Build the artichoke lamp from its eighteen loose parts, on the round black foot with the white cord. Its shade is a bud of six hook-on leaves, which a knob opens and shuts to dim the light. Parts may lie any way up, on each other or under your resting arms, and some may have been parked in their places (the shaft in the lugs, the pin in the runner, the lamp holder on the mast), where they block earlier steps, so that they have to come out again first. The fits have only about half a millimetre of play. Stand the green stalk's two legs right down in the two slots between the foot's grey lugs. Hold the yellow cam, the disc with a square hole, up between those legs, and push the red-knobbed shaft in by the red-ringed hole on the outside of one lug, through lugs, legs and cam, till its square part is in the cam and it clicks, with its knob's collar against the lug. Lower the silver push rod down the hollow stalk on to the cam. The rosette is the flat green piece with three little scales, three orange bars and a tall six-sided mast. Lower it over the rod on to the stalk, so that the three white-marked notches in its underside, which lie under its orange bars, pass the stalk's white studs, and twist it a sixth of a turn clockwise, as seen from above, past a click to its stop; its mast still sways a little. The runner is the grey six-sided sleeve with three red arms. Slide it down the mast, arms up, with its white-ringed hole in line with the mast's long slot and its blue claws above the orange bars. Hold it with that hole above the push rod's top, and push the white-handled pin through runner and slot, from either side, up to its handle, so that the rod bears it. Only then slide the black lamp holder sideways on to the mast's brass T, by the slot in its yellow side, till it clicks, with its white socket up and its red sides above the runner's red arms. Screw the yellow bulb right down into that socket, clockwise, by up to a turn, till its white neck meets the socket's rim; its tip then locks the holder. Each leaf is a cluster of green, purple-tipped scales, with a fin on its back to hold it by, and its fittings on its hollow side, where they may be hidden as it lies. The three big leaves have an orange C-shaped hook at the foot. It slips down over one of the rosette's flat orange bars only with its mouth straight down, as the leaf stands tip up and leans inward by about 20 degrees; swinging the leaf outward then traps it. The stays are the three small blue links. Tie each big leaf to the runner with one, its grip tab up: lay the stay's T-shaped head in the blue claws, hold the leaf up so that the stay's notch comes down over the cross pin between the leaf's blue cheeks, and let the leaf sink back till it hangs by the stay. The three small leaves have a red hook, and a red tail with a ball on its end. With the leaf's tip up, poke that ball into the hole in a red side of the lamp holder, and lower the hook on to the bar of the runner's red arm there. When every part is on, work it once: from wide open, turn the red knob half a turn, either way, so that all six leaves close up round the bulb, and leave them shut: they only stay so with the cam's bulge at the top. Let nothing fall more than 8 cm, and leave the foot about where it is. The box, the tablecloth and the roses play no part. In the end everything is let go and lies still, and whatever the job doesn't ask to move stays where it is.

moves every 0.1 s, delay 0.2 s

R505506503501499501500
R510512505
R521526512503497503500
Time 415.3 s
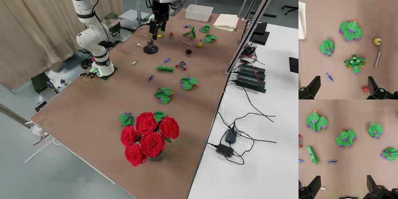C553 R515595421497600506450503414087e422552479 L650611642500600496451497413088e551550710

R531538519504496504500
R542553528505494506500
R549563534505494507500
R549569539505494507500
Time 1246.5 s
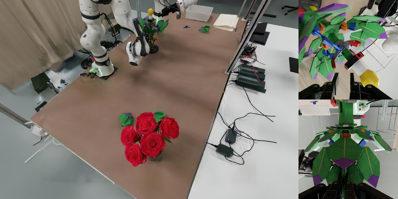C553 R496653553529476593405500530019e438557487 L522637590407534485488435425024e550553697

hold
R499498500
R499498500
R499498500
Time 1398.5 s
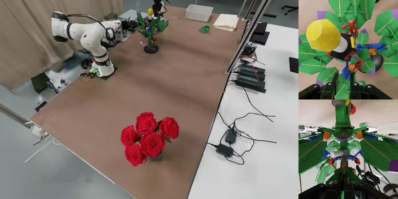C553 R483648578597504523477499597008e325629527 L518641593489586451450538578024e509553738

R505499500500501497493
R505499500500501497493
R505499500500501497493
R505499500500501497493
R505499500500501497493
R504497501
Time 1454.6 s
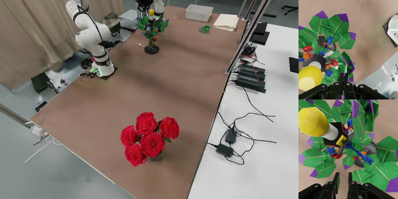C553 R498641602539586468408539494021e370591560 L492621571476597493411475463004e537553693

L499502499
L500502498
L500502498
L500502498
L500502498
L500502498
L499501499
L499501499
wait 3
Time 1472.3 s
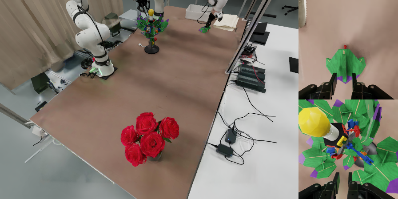C553 R498641602539586468408539494021e370591560 L669700665490592538471534410031e589576696

L503506500
L503505500
L503504500
L503504500
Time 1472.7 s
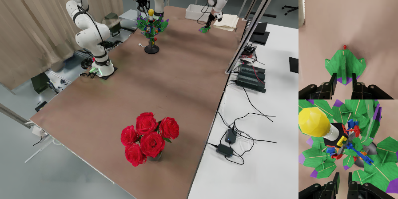C553 R498641602539586468408539494021e370591560 L669701665490592538471534410031e590577696

L503504500
L503504500
L503504500
L503504500
L502504499
L502503497
L501502496
L501500496
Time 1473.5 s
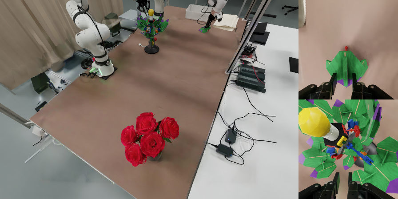C553 R498641602539586468408539494021e370591560 L669702666490592538472534410031e590577696

L501499496
L502499496
L502499497
L502499497
L502499496
L502499496
L502499496
L502499496
L502499496
L502499497
L501499498
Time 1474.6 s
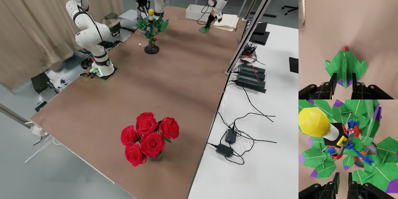C553 R498641602539586468408539494021e370591560 L669703666490592538472534410031e590577696

hold
hold
hold
L500500500501499500469
L500500500501499500469
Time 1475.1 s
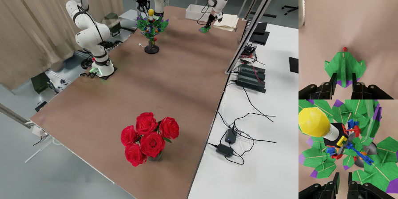C553 R498641602539586468408539494021e370591560 L669702665490592538473534410031e590577696

L500500500501499500470
L500500500501500500488
L499500500501500501493
L499499501501500501493
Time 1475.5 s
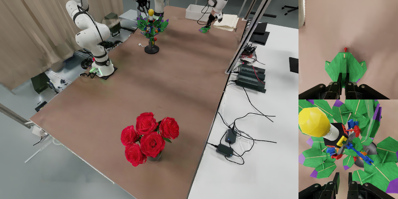C553 R498641602539586468408539494021e370591560 L670703665490592538473534410008e590577696

L499499501500500501493
hold
hold
hold
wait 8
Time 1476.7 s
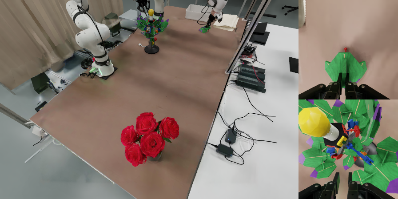C553 R498641602539586468408539494021e370591560 L669702665490592538473535410008e590578696

R500492500500497500500 L500493499
R500484499500493501500 L499486499
R501464497499485501500 L489478492499496502493
R500446494498477501500 L478472486497492504493
R497427488498469502500 L456476472495484509493
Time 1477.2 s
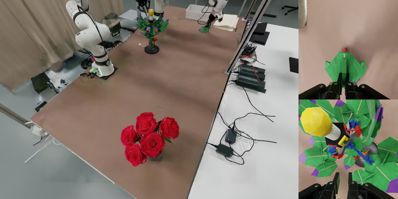C553 R499638602541586469409540489021e369589558 L669701665489592539474535410008e590577696

R494417482497463503500 L440482462494478512493
R494416471496458503500 L431488455495474515493
R496421464495455503500 L428492451496473516493
R500430454493453503500 L429490450497474517493
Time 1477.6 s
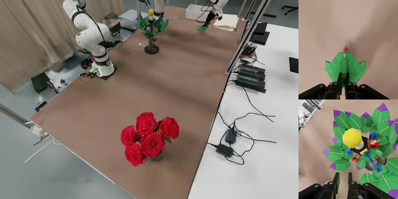C553 R500611599551583480419540458021e366581549 L654695654471591529486526405008e588575696

R504438448490451502500 L430487449498475518493
R510450441488449501500 L432483448498476519493
R515459438486448500500 L434480447499477519493
R523476437485448498500 L437477447500479520493e497501490
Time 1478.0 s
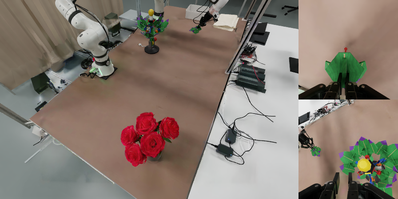C553 R502586583556583499449534421021e363568532 L632691638447584516505521402008e588575695

R529489439483448497500 L438474447500480521493e497502490
R539508447481447496500 L439474446501481523493
R547521455479446496500 L440475444502482524493
R556537468476446495506 L441477441503482526493
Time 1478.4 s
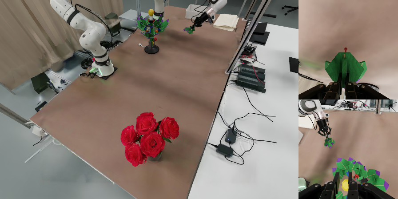C553 R512578560554582517505516401021e368557513 L609680619426567499521522405008e587576693

R563548477475446494506 L442480439503483527493
R564560486474447494505 L444482437503483530493
R563567490474448495500 L445484435504483532493
R557571493474451495500 L450486434505484534493
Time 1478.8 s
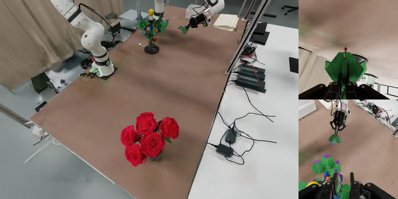C553 R528590550549584523551493414028e380551505 L592673603412546487528528408008e589579690

R552571495475453495500 L454487434506484535493
R544566498477457495500 L461489437507485535493e513538477
R538562500479460496500 L467489440507486534493e511538477
R531554501482465497500 L475492447508488532493
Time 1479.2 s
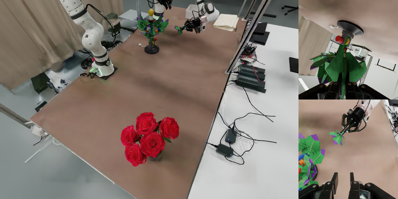C553 R544614545541588522584472453027e400548501 L577667583405513472531540414008e593588685

R526548501484469497500 L481492451508489530493
R522538503488477497500 L488494460507491526493
R519532505491483498500 L493497466507493522493
R514523507495489498500 L496500474507494517493
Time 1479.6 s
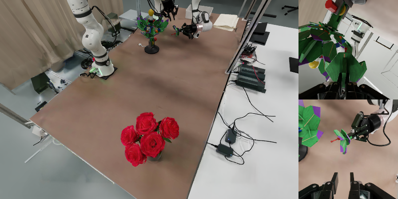C553 R551631544536591519593466486027e413549500 L569663568409485461526552419008e596598681

R512516508497493498500 L497501479506496514493
R509507507498495498500 L497502485506497509493
R506501506498497499500 L497503490505499505493
R504498505499497499500 L497504493505500503493
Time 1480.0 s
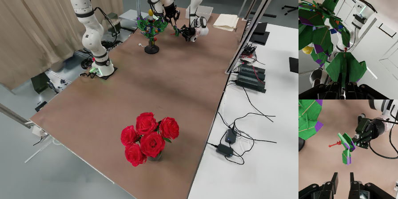C553 R554638544536592518593465495027e419550500 L569662562415472456522557421007e597604679

R503497505 L498504495505500502493
R503498505 L497504495505500502493
R502498505 L496505496505500502493
R502498505 L496505496505500502493
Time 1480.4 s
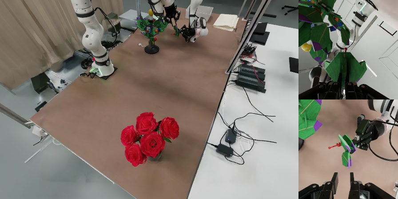C553 R555638544536592518593465495027e420550500 L569661562415472456522557421007e597604679

R502498505 L496505496505500502493
R502498505 L496505496505500502493
R502498505 L496505496505500502493
R502499504 L496505496505500502493
R502500503 L496505496505500502493
R501501501 L496506497504500501493
